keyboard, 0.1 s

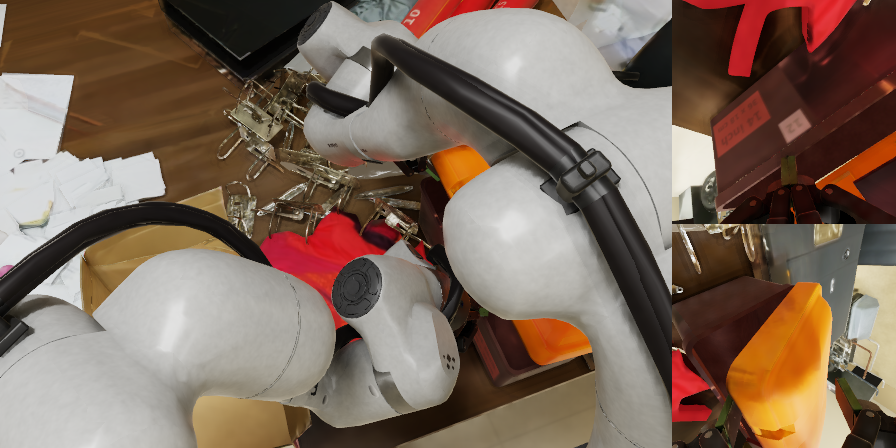R 202 825 545, 67 73 -13, 73 -63 25, 87. L 220 902 318, 58 79 20, 9 -30 95, 0. Camera 1049, 0 89 46, 100 0 0

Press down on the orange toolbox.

L> f1
